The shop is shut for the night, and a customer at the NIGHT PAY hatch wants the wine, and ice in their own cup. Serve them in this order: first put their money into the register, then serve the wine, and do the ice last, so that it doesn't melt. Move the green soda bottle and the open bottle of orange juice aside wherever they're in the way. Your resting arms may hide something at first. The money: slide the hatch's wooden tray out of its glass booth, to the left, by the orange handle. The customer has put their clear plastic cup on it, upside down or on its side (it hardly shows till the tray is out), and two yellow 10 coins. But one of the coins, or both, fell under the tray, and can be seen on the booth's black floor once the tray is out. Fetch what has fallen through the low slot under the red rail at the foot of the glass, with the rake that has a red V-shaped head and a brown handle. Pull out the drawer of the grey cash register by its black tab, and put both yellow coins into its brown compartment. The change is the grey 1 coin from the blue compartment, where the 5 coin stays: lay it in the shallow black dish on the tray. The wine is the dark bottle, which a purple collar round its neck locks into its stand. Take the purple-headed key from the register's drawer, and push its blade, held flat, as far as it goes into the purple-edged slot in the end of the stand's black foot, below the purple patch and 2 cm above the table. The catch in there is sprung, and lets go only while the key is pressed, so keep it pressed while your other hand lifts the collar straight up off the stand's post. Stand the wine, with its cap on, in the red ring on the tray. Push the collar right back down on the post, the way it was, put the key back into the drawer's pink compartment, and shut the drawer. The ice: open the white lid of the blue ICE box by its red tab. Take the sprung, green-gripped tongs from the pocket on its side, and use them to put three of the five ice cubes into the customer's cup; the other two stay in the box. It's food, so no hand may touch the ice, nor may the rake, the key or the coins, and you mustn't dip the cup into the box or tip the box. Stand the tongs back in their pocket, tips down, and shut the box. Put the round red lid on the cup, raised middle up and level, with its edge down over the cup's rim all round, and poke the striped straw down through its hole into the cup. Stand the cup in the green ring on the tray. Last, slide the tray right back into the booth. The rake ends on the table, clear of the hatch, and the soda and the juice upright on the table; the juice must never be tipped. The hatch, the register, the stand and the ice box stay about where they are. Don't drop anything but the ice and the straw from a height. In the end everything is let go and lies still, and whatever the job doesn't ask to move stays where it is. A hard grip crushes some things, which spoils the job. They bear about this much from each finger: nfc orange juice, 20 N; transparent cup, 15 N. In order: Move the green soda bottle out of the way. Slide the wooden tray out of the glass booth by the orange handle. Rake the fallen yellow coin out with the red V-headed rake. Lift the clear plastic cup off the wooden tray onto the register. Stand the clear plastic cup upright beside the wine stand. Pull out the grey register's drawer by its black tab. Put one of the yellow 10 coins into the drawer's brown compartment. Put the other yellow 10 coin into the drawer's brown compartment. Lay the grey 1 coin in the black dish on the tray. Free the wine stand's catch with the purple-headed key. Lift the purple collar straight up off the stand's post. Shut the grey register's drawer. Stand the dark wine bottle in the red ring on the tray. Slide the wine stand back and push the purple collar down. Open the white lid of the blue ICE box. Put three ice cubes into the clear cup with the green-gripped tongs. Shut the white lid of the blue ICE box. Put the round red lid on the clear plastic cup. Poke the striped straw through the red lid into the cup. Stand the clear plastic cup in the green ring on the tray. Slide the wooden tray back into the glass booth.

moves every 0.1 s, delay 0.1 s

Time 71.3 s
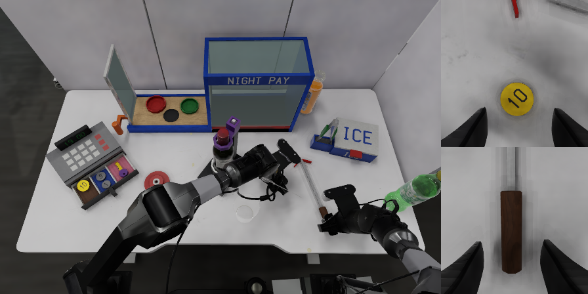C562 R583709295493597523597501524046 L543707327528594519555500417051

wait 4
L502509504
L504519508
L506525508
L507528507
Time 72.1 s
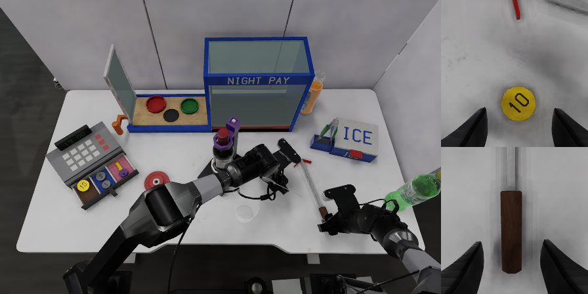C562 R583709295493597523597501524046 L544709328528594518555500417051

L507523506
L507518505
L505511503
L504505502
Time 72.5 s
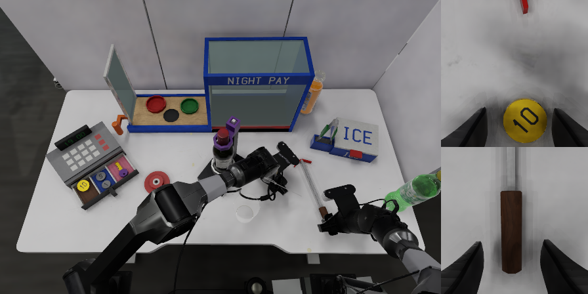C562 R583709295493597523597501524046 L544717330527595518556500417051

L503502501
L503502501
L503502501
L503502501
L502502501
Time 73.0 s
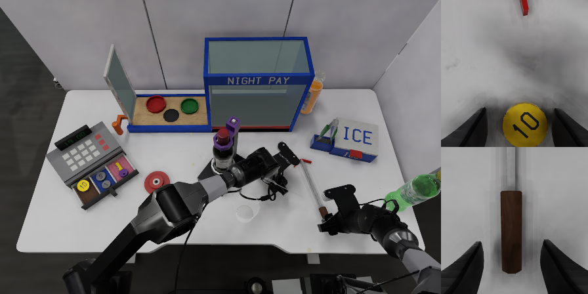C562 R583709295493597523597501524046 L545718330527594518556500417051

hold
L501500500500500499477
L500500500500500499477
L500500500500500500489
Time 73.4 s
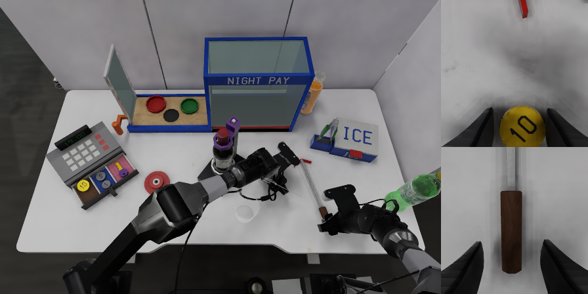C562 R583709295493597523597501524046 L546718330528594519555500417038

L499501499500500500494
L498500499500500501494
L498500499500500501494
L499500499500500501505
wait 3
L498484499
L498468499
L497445500503500496500
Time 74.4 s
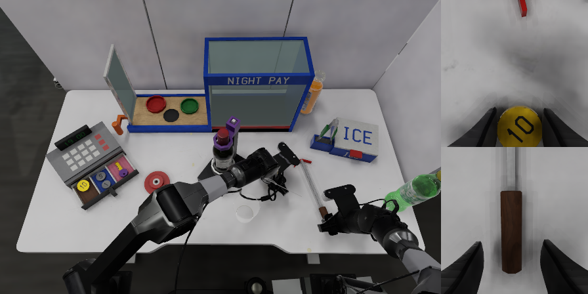C562 R583709295493597523597501524046 L545717330527595518555500417035

L497425502507500490500
L495414503510500485500
L493413503512499482500
L490414504513499481500
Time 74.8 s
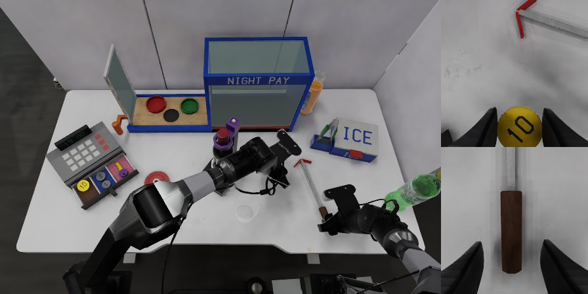C562 R583709295493597523597501524046 L543694329536590523555500417035

L487415504514498481500
L476418504513494482500
L466422504512491483500
L449437503508484486500
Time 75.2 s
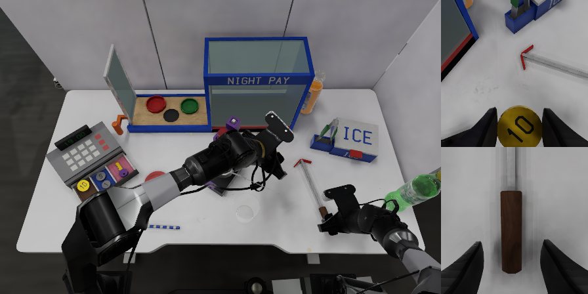C562 R583709295493597523597501524046 L537667329551578536558500418035

L436451502505479489500
L426472501500474492500
L422486501497472495500
L420498500495470497500
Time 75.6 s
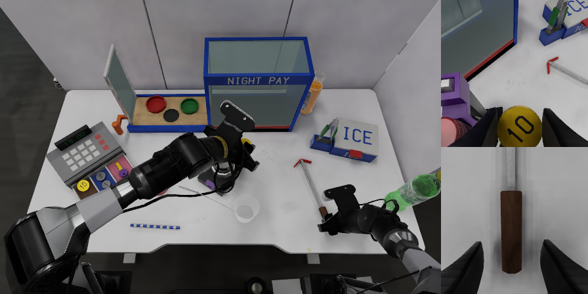C562 R583709295493597523597501524046 L515653328548572551575497434035

L418504498494470498500
L416507497493470499500
L416507497493470499500
L417508497493470500500
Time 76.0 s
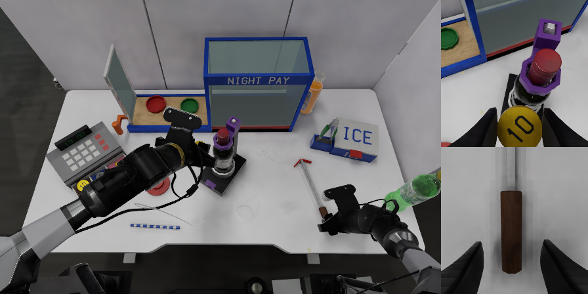C562 R583709295493597523597501524046 L487654327530575559593492463035

L417508496493470500500
L417509495492470500500
L417509495492471500500
L418510494492471499500
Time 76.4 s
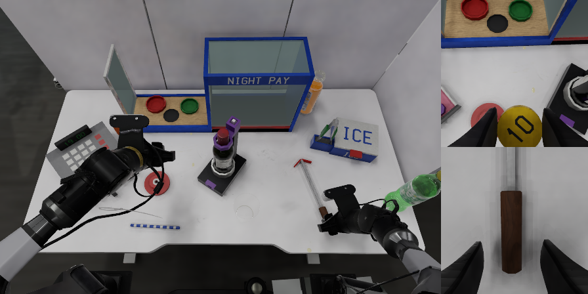C562 R583709295493597523597501524046 L459657326508580559600492498035

L419511492492472499500
L421518491492473499500
L423523491491474500500
L429535491491476499500
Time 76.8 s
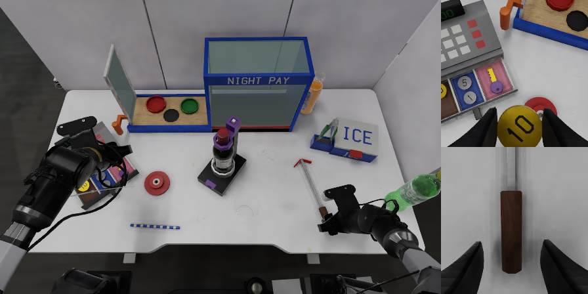C562 R583709295493597523597501524046 L430662324489586550594493532035

L435544491491478499500
L448559493492483498500
L458567494493487498500
L467571496495491497500
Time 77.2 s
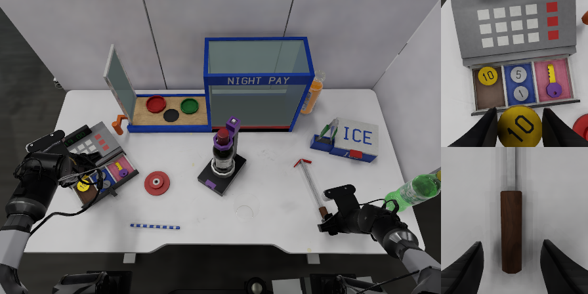C562 R583709295493597523597501524046 L409677320478591536583498555035

L472571496495492497500
L479559498497494498500
L483547500498496499500
L489526502
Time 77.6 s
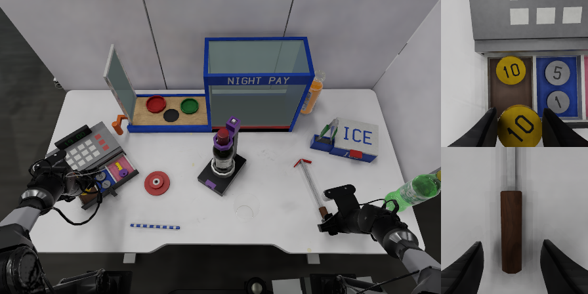C562 R583709295493597523597501524046 L400700317479594527578500563035

L494512503
L497504503
L498502503
L498502502
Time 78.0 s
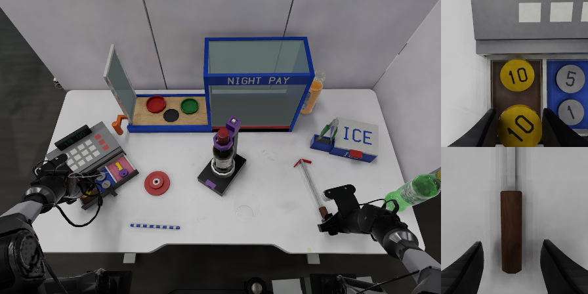C562 R583709295493597523597501524046 L399704317478594526577500563035

L498502502
L499501502
hold
hold
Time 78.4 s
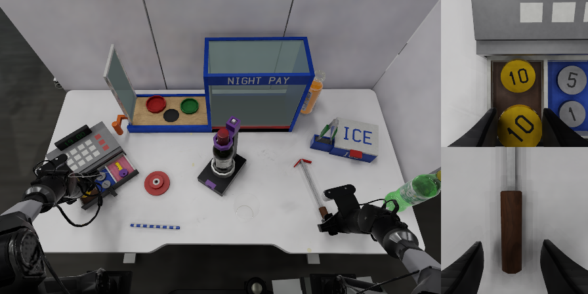C562 R583709295493597523597501524046 L398705317478594526577500564035

hold
L499508501
L499517501
L500521500
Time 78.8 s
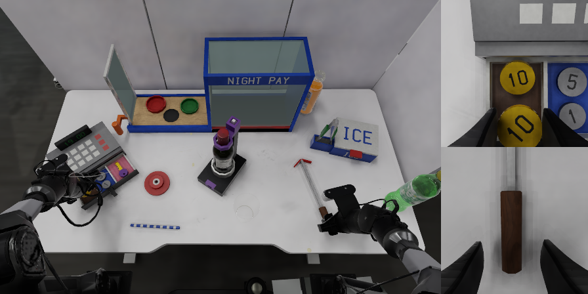C562 R583709295493597523597501524046 L398706318478594527577500564035

L501521498
L501518498
L501517498
L501511499
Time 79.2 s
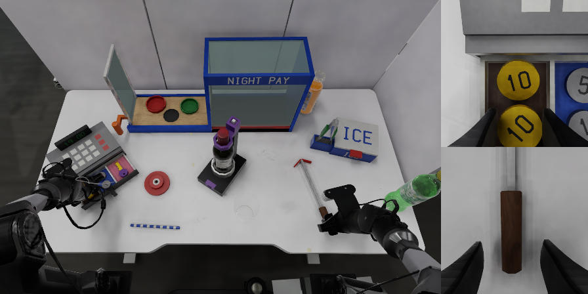C562 R583709295493597523597501524046 L398713318478594527577500564035

L501506499
L501502498
L501502497
L501502497500500499514
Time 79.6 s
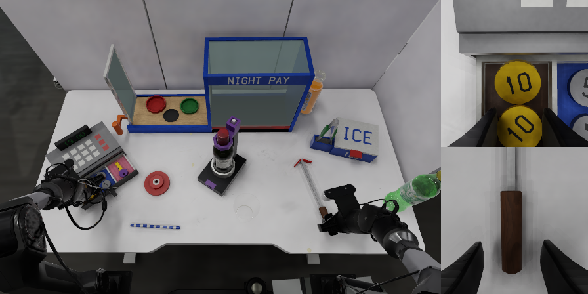C562 R583709295493597523597501524046 L398714319478594527577500564035

L501501497500500499507
L501501498
L502501499
hold
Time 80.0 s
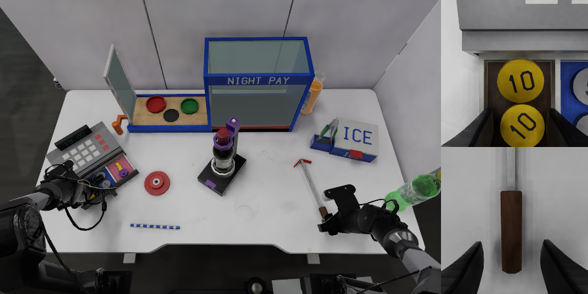C562 R583709295493597523597501524046 L398715318478594527577499564042

hold
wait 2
R488491507503497502507 L500486500
R476482514505494503507 L501472500
R460469524508489506516 L517468507499499500494
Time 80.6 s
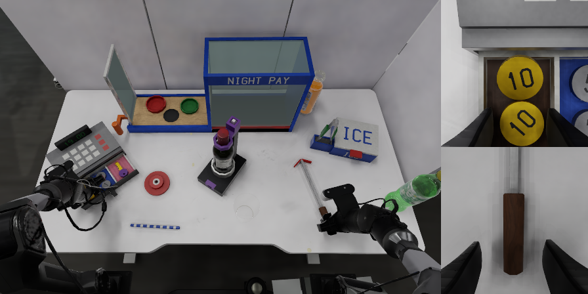C562 R581708296493597524596501527051 L398713318479594527577499564042

R449461530510487509513 L533470515499499500494
R442456532512485510518 L537481516
R440455533512485511513 L534488516
R439455533512485510519 L519493510
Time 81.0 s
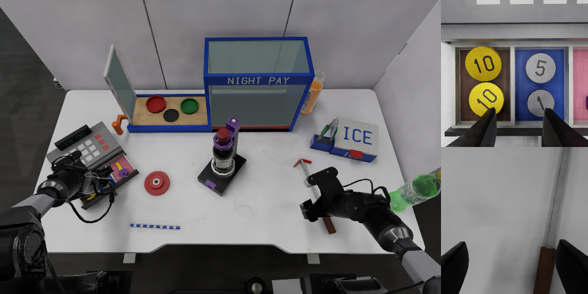C562 R565695307480592534591504542074 L408706321480594526577499564037

R439455533512484510513 L507495506
R439457532511484510516 L500497503
R440458532511483510510 L498498502
R440457532511483510505 L498498502
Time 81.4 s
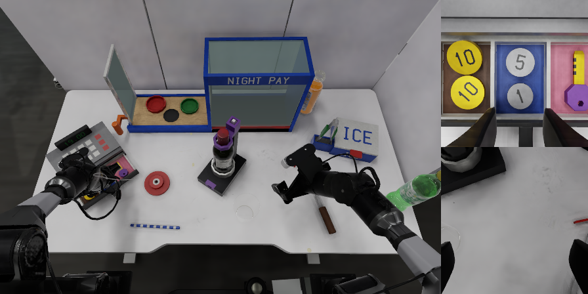C562 R545680319464583543581505559096 L412705322479594526577499564037

R439457533512483509500 L498498502
R441458532512483509500 L499498502
R443460531511484509500
R453468525509486507500
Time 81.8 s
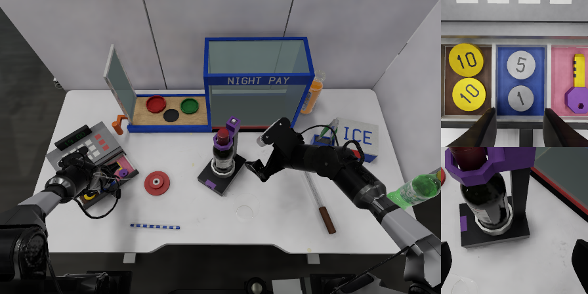C562 R526665331447572545568503574099 L411704323478594526576499565037

R461475519507489506500
R477487510503493503500
R488496504501496501500
R495501501
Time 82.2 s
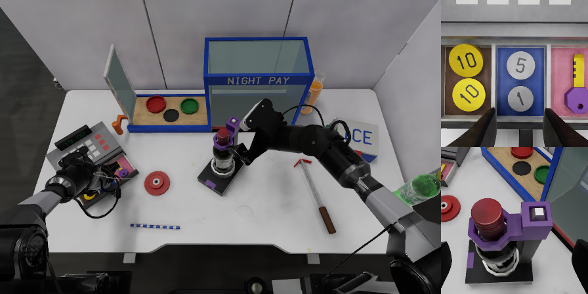C562 R515657338438565545559501581099 L411704323478594526576500565037

R496502500
R497501500
R497501500
R498501500
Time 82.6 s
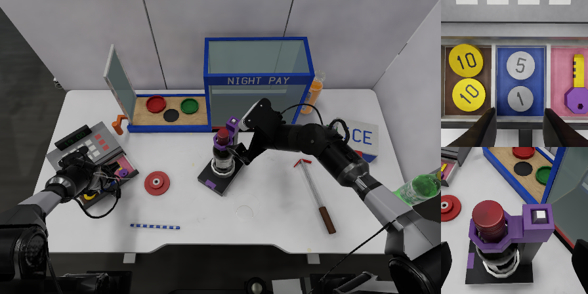C562 R514657338438565544558500581099 L411704323478594526576500565037

hold
hold
hold
hold
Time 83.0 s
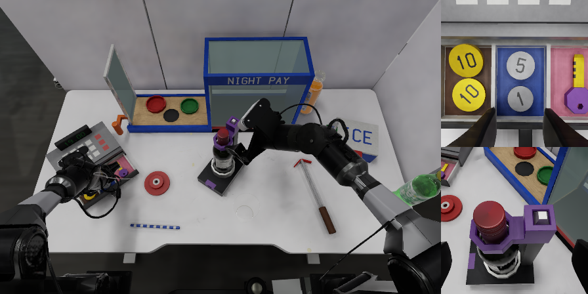C562 R514657338438565544558501582099 L411704323478594526576500565037

L498510503
L496520506
L495524508
L495523508
L495520505
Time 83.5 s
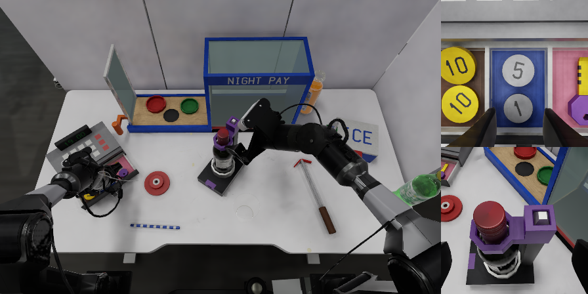C562 R514657338438565544558501582099 L411710325478594526577501564037

L495518503
L497512501
L498507499
L499503497
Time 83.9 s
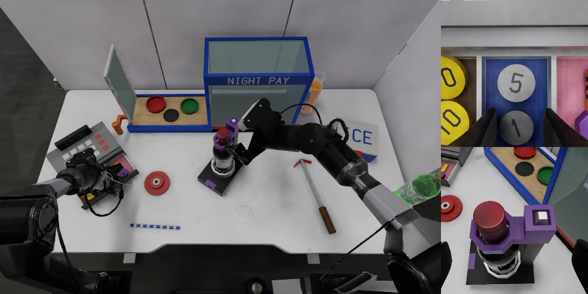C562 R514657338438565544558501582099 L410715327478594526577500564037

L500502497
L500502497
L500502497
L499502498
L499501498
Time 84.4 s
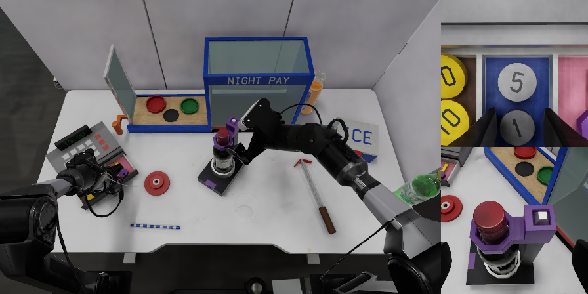C562 R514657338438565544558501582099 L410715327478594526577500564037

L500500499500500500484
L500500500500500500484
L500500500501500500492
L500500500500500500495
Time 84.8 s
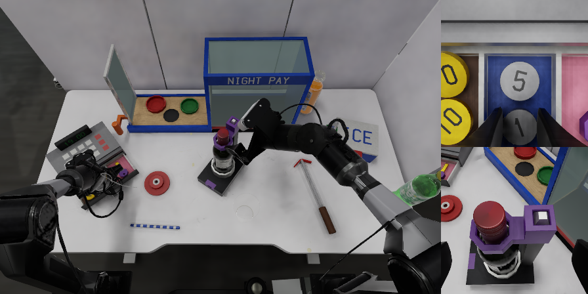C562 R514657338438565544558501582099 L409715326478594526577500564027

L500500500500500500495
L500500500500500500495
L500484501500500500505
L501467501
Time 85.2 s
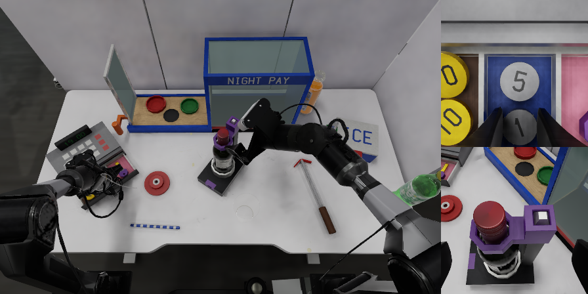C562 R514657338438565544558501582099 L410715326478594527577499564027

L517462518500511500500
L534464535500520500500
L550475550500529500500
L558482558501533500500
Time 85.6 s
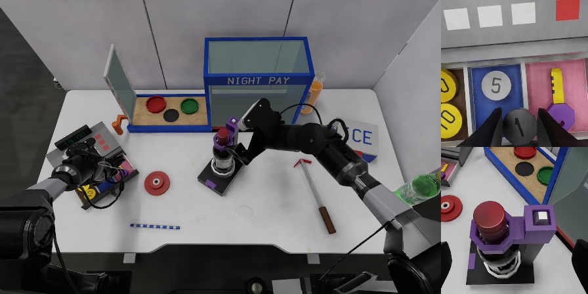C562 R514657338438565544558501582099 L415705333482594529584500554027

L560490559500534500500
L560492559499534500500
L558492561499532501500
L556492563498530501500
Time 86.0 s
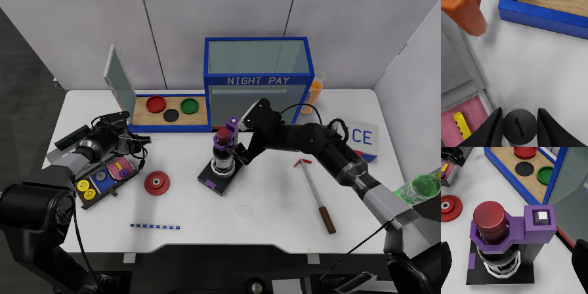C562 R514657338438565544558501582099 L434702353494594534598500519027

L549492561498525501500
L542493558497522500500
L535494553498517500500
L531495550499514499500
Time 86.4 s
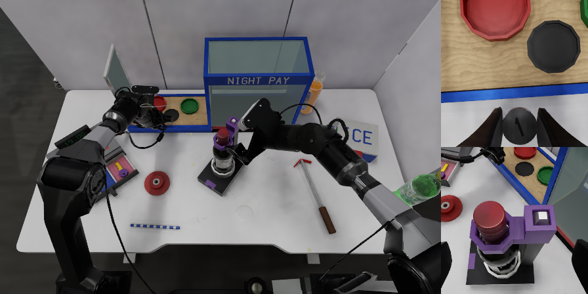C562 R514657338438565544558501582099 L449700375502594533600501492027

L525507541501511499500
L521518532501509499500
L514524517501506499500
L510524507500504499500
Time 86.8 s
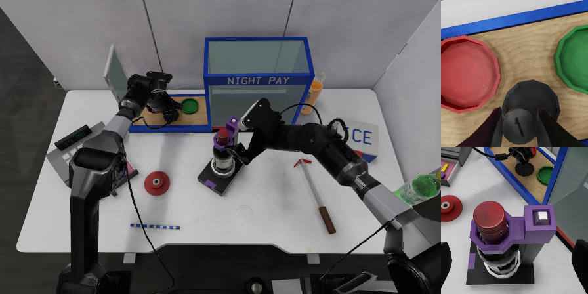C562 R514657338438565544558501582099 L456705389506594533598501481027

L508512503
L507503503
L507498502
L506498501
